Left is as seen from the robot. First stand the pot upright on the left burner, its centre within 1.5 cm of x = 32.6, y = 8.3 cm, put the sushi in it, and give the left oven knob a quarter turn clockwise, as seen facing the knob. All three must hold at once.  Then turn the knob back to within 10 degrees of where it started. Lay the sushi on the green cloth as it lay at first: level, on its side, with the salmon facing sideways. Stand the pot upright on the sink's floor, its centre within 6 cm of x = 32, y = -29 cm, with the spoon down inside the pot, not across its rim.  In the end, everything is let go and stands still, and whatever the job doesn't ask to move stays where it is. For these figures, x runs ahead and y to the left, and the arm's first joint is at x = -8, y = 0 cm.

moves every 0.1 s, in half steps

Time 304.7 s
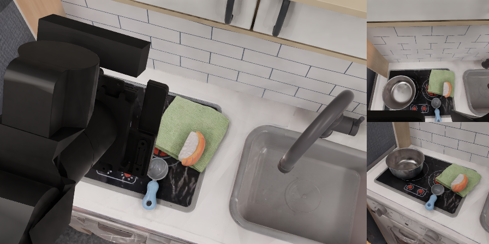C570 R482629296522570568595500470074

R496522507497500503495
R491542512492500506495
R487570521489500510489
R483600527483500512500
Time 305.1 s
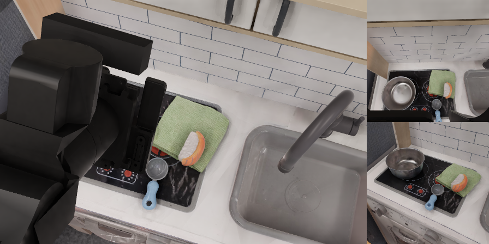C570 R482632298521571567595501469060

R480604524482500514495
R480602524482500514496
R479594526487502513490
R479584528490500514500
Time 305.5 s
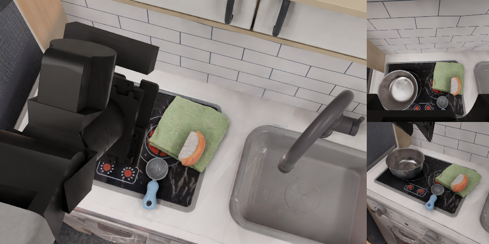C570 R480646301517578560595503469051

R475594527488500516496
R477592525488500516489
R477588525489500514500
R480568516491500512500
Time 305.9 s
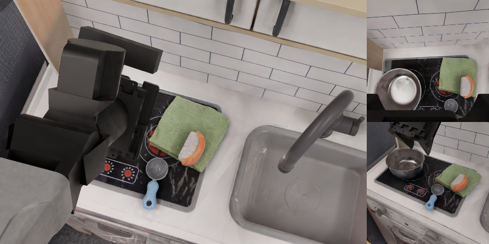C570 R478657304513582556595506469044

R481558512493500511490
R481552510494500509493
R482556508491500510500
R481558504489500510505
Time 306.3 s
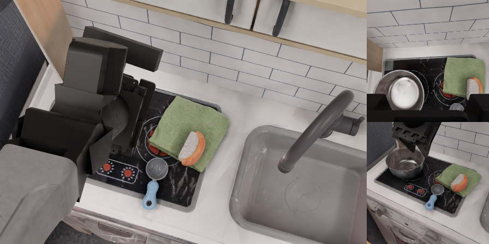C570 R477661307511583555595508469036

R484554500489500510500
R484548500492500508500
R484546500492500508500
R484546500492500508500
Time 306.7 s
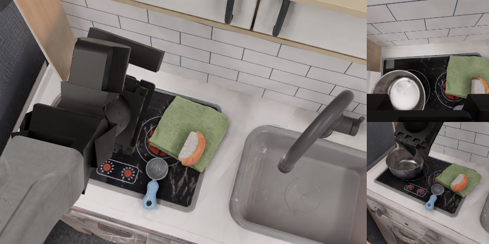C570 R476665308509584553595509469035

R484548498492500508500
R484542496492500506500
R485534494492500506500
R485532492493500504500
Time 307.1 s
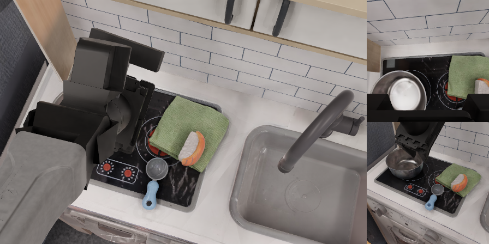C570 R476667309508585552595510469035

R488530491493500504500
R488530491493500504500
R490530491493500504500
R490528489495500505500
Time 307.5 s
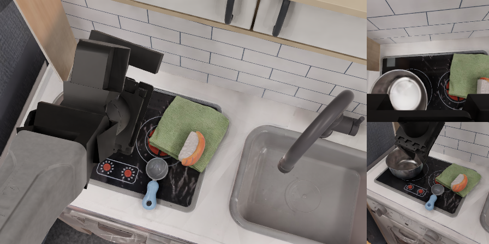C570 R475669308507586551594510469035

R494518492
R497506497
R499498504
R501496504
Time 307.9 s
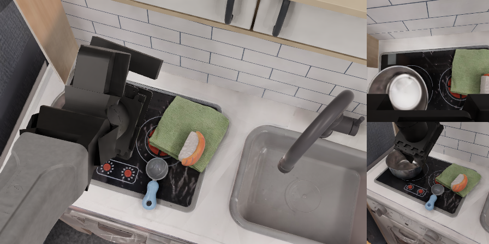C570 R474671307506586550594511469035

hold
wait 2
R502506511
R502514519
R503526531
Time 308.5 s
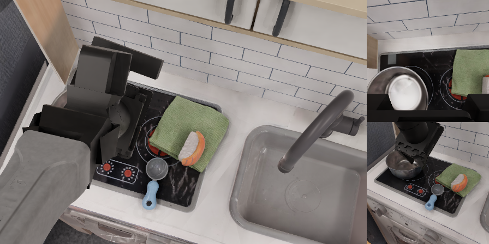C570 R474672308506587550594512469035

R502530544
R502526544
R501520539507500497500
R503506530507500497500
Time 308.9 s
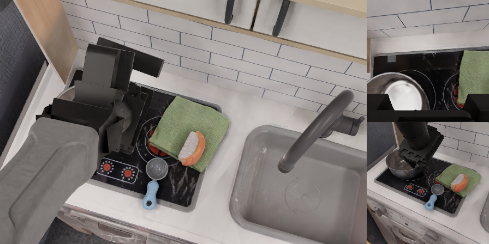C570 R474680311505588548594512469035

R503506523507502497500
R502510517505502497500
R501512515
R502510509
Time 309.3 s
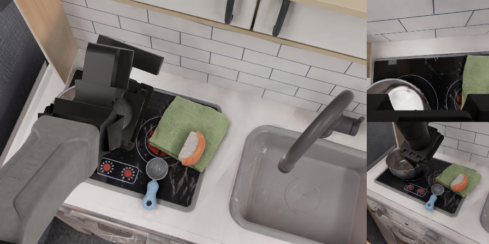C570 R473681314505586550594512469035

R501508502
R504506499
R503506497
R503506497
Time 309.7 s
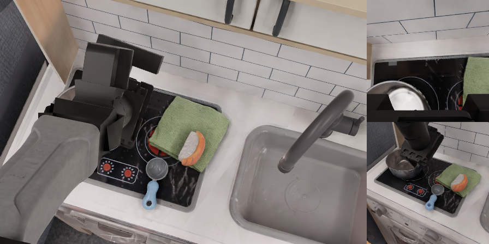C570 R473681315505586551594513469035

R503506495
R501506494499500498466
R501506496499500498466
R501504496499500498479
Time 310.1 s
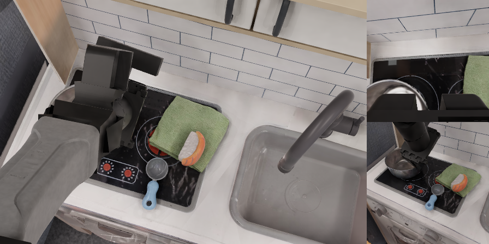C570 R473682314505586550594512469005

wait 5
R502486499
R502472499
R502472499
R502474499
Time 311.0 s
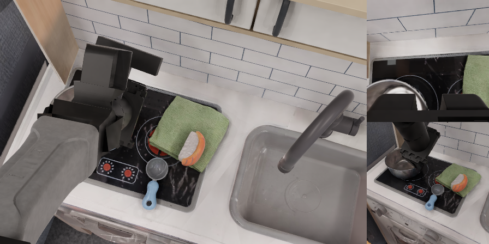C570 R473682314506587550594511469005

R502474500
R501474502
R501474502
R501474502
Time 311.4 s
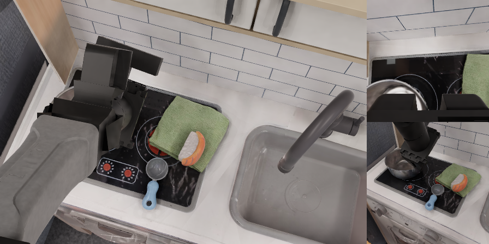C570 R473681313506587548594511468005

R501476504
R500476508
R500478510508500502496
R499482512508500502496
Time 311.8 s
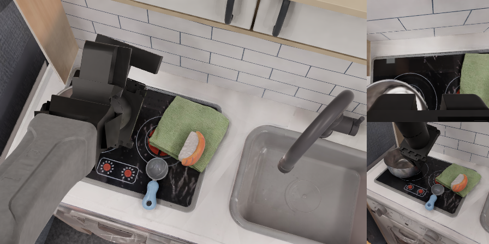C570 R473679313506587548594511468005

R500490510
R500498508
R501500506
R501500504
R499500504
R499500506
R497500505
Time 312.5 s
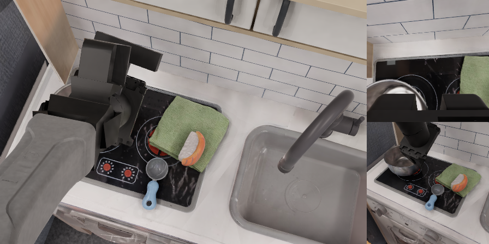C570 R473678314506587550594511469005

hold
hold
hold
hold
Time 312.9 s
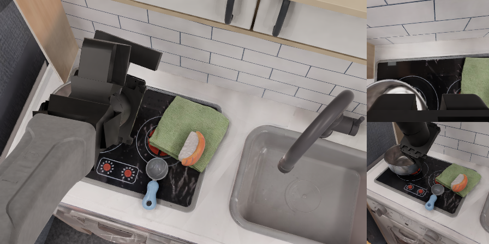C570 R473678314506586550594512469005

hold
R510504502
R518504504
R521506507
R521508505
R516520502
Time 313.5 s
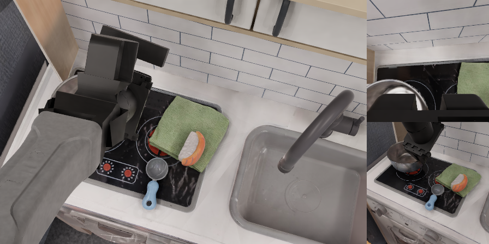C570 R476676316506585552594513468005

R509530498494498499496
R507536497492496498496
R507536496494498499496
R507532496494498499496
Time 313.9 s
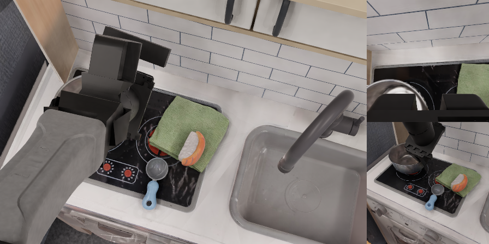C570 R476678317506585552594512469005

R507526496
R506526491494498501496
R505526489492498500496
R505524489492498500496
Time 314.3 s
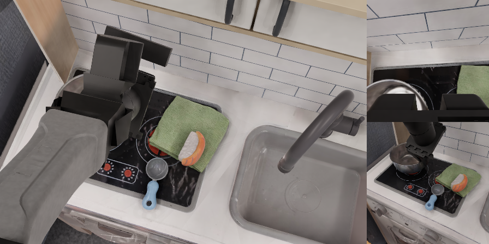C570 R477679317506585553594512469005

R502524490492498500496
R502520490494500501496
R502512492
R501504494
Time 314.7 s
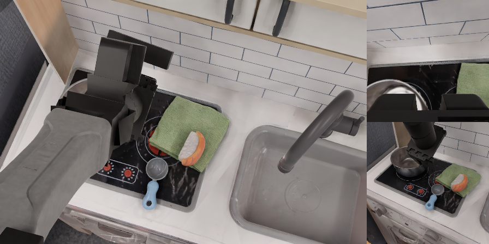C570 R477681316506586550594512469005

R499502496
R499502496
R499502496
R499502496
R499502496
R499502496
R499502496
R499502496
R499502496
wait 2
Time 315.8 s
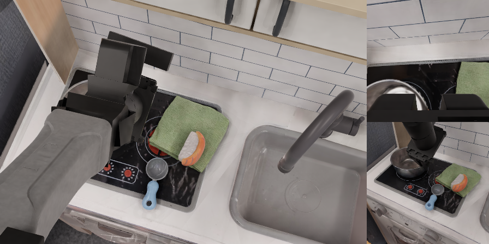C570 R477681316506586550594512469005

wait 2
R500500500500500500526
R500500500500500500526
R500500500500500500523
hold
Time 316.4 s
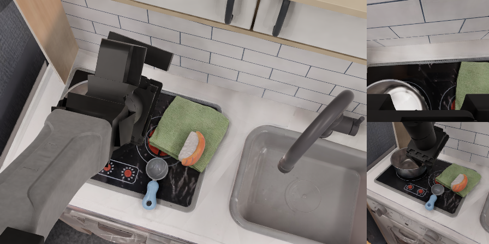C570 R477681316506586550594512469031

hold
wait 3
R500484498
R501470496
R504444491
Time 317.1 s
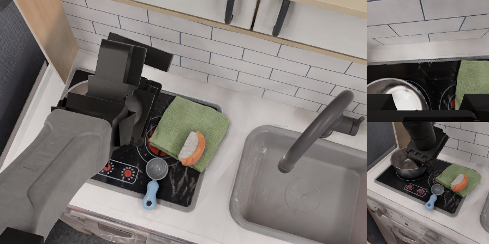C570 R477681315505587549594511469031

R508418492
R536420488503504495507
R562436482500506492507
R559466475496506493500
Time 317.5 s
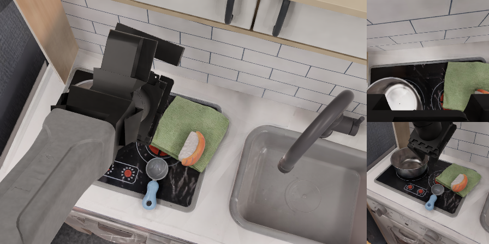C570 R482672313508587549593511466038

R566490466492506492507
R563498468490504489507
R566500473492504490505
R550500479494502490500
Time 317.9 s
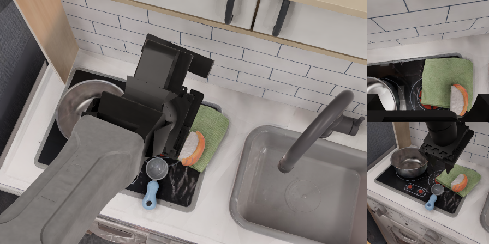C570 R492673308512588546592507461045

R545502484494502492507
R538504486494500492508
R538506486494502492505
R538506486494502492500
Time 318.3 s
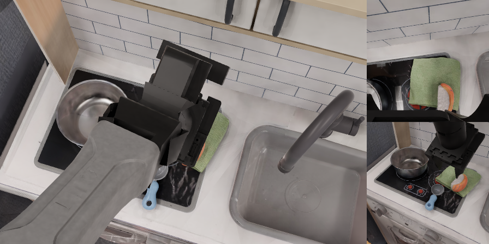C570 R497673305514588545592505460053

R534508487494502492500
R529508490493502494500
R527510492493502494500
R527510492493502494500
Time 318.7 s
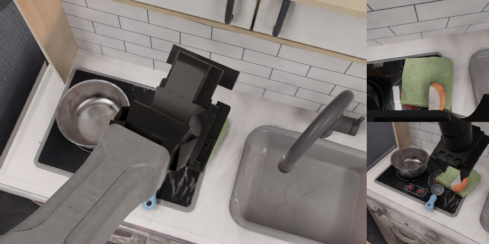C570 R500674304516589543591504459052

R527508492493502494500
R524506495495502495500
R519504498495502495500
R514502501495500495500
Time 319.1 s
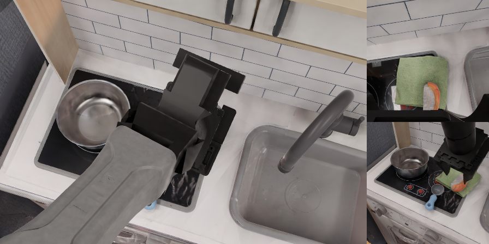C570 R502674303517589542591503458052

R512502503495500495500
R512502503
R512500503
R510500502
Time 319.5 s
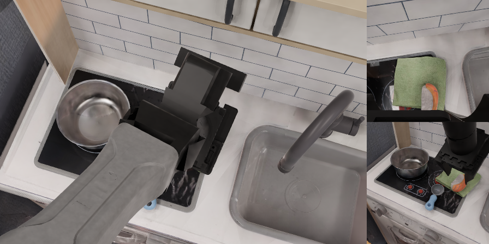C570 R503675303518589541591501458052

R504498501
R502500499
hold
hold
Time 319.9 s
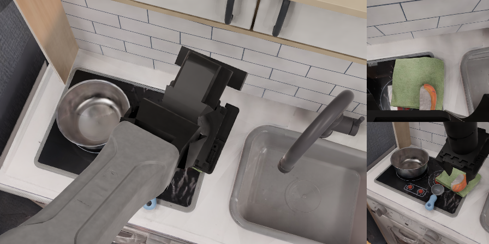C570 R504675303519590540591500458052

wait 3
R502508509
R506516516502496500500
R508528518
R509534521504494501500
R508532518506496499500
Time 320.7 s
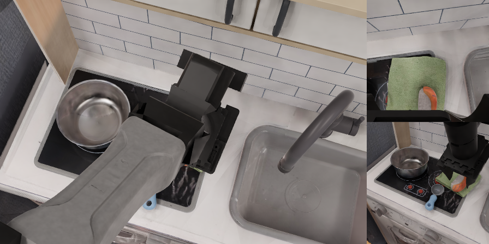C570 R504680304518591538592499460052

R508530516507498497500
R507518514509498498500
R502514509506500499500
R500512502
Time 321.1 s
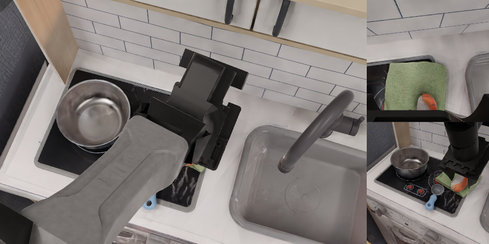C570 R506681306519590540592499460052

R498512500
R497512497
R497512497
R497512497501500502470
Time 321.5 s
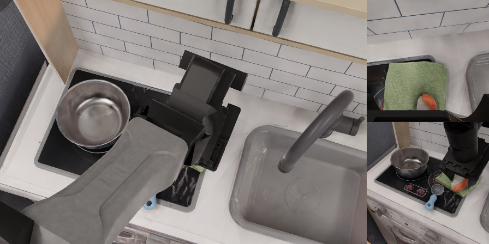C570 R505682305519590540592499460046

R498506500501500502470
R500502502501500502482
R500500502502500500494
R498500500500500500494
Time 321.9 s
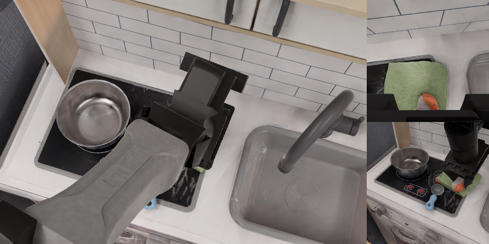C570 R506683306518589541592499460029

R498500500500500500494
R498500500500500500504
hold
R498490500
R498478500
R497458497
R497438495
R495414488
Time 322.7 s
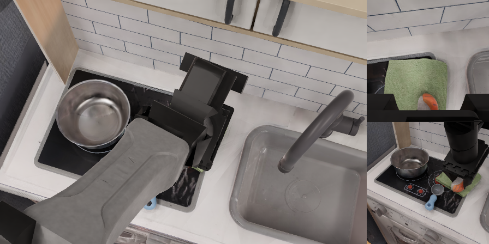C570 R505682304517591539592500460029

R495392486
R498404491507500497500
R501430496
R501458496
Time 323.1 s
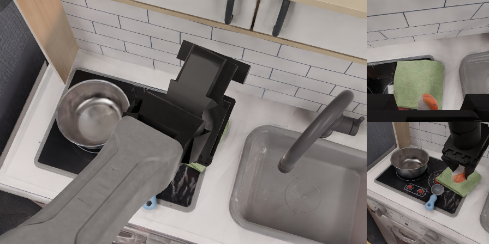C570 R505672304518589541592500460029

R499472494
R500472498
R502472500
R503472503
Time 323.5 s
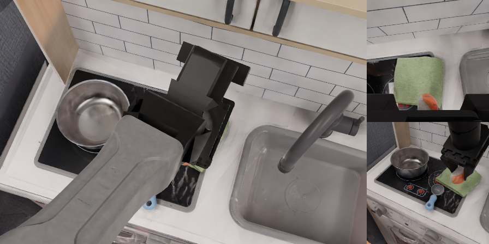C570 R504672303517590539592500460029

R505474505
R503480505
R503490503
hold
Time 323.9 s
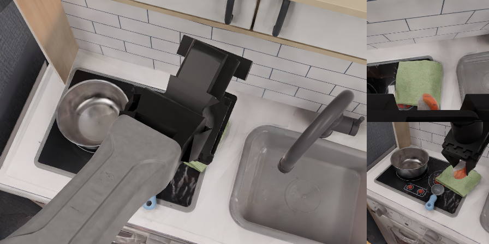C570 R505668303518589542592500460029

R499504498
R499504498
R500504500
R500504500
R498504500
R500504500
R500504500
R500504500
R500504500
R476504507
R451504515
R429504520
R410504524
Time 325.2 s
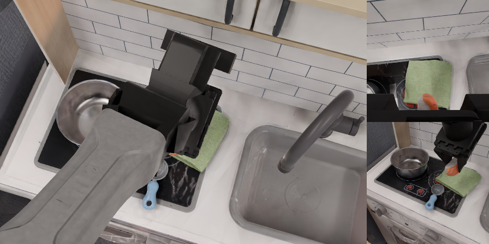C570 R497669306516589542593501463029

R417502521
R424498519500508498500
R426498519501512496500
R430498518501512496500
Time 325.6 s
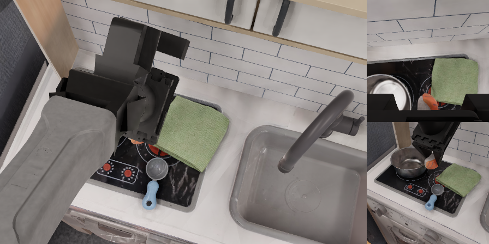C570 R483669311515590542594501465029

R426498519500512498500
R427498520500512498500
R431498521500512498500
R440516527500512498500
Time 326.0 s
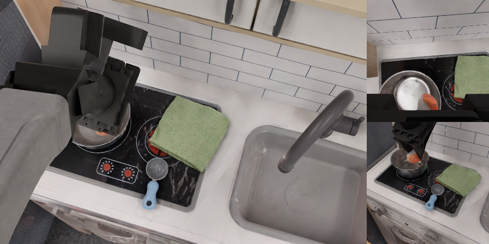C570 R472669313515589542594501465029

R452536528499512498500
R470548522497512497500
R488554518499510498500
R499548520503510497500
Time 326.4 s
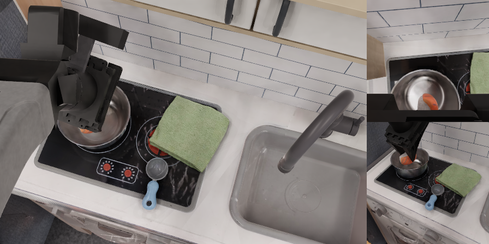C570 R465673316516590540593500463029

R504544519505508497500
R504548511501506496500
R503544505499506498500
R503540503499506498500
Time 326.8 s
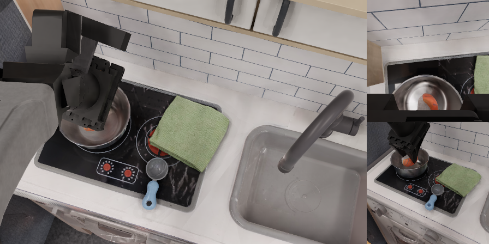C570 R465677318516589542593501462029

R502538500499506498500
R502540499499506498500
R502544499497506497500
R502544499497504497500
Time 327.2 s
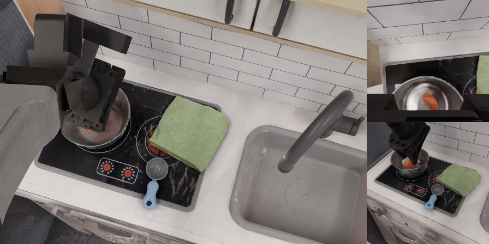C570 R465679318516589542593501462029

R502538499499504498500
R503530497
R502526499
R502522499
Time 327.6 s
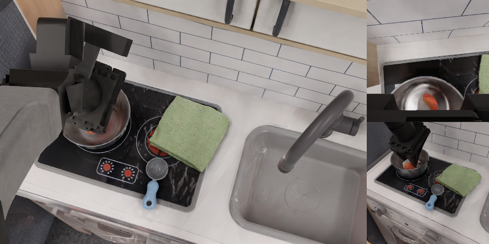C570 R465681318517589542593501462029

R502522499
R503522497497504497500
R501522496497504497500
R501516496
